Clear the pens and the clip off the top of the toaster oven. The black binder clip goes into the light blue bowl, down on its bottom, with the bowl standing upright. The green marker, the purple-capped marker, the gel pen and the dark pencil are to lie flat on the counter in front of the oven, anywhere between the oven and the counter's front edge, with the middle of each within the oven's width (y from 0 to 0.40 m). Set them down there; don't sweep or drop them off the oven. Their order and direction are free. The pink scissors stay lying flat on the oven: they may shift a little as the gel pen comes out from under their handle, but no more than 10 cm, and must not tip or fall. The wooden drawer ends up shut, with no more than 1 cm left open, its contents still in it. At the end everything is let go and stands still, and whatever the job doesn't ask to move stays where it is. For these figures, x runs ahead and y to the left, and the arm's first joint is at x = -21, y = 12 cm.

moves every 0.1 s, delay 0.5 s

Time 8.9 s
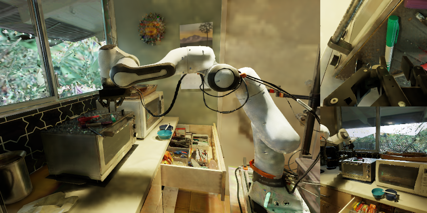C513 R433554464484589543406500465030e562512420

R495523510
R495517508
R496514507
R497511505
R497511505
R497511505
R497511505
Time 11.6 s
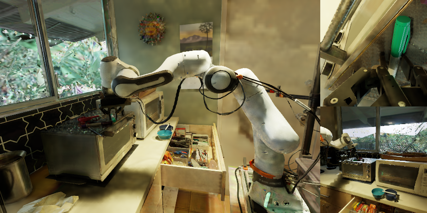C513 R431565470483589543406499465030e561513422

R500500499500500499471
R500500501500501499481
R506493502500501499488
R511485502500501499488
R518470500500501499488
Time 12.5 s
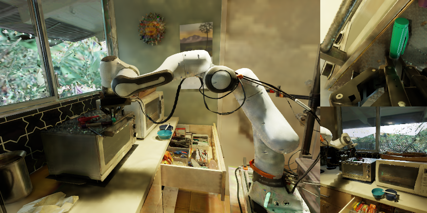C513 R431565469484589542406500465012e561513422

R503495499
hold
R500497500
R500495500
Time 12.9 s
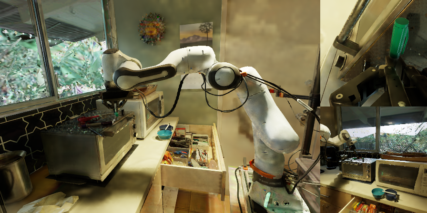C513 R436557469485589543406500467012e564510421

R499495500
R499496501
R499497501
hold
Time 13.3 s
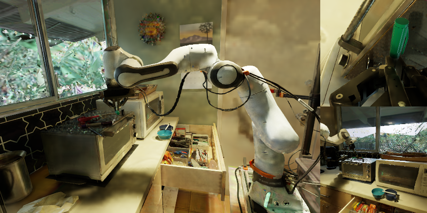C513 R438555468485589542406500467012e565509421

hold
R499501502
R499501502
hold
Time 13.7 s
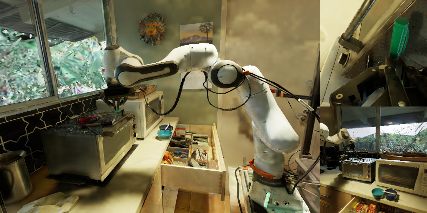C513 R438554468485589542406500465012e566508421

hold
hold
hold
hold
R514500496500495500490
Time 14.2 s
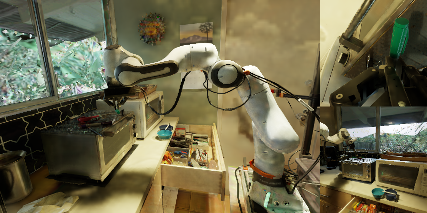C513 R438554468485589542406500465012e566508421

R528500492500490500490
R536500491500489500490
R548498489500487500490
R555498486500485500490
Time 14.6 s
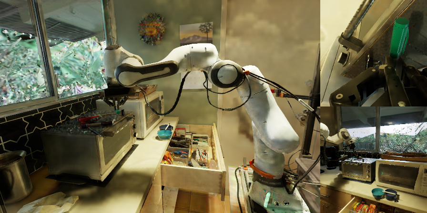C513 R437554469484589542406500465012e567508421

R559499484500484499490
R549500485500487499490
R549502485500487499490
R549504484500486500490
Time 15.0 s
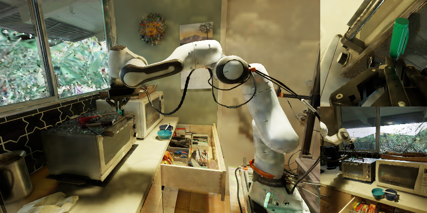C513 R441554468480589541409499458012e573503420

R552505484501484500490
R542504488501487500490
R542510490501487500490
R541517492501486500490
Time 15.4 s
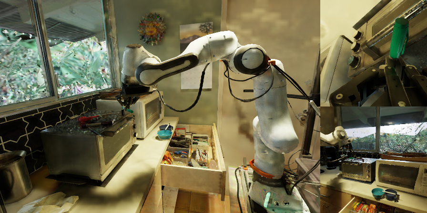C513 R454553465475589538416499445012e589495417

R543524494501484500490
R533518496501488500490
R525524499501487500490
R517530501501485500490
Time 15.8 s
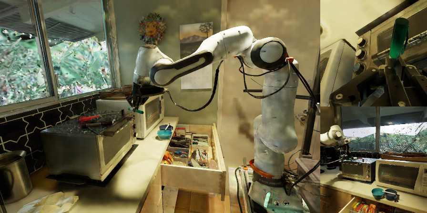C513 R466555462470589534424499435012e602490414

R513539504501483500490
R508531503500487500490
R503532503500487500490
R497533503501485500490
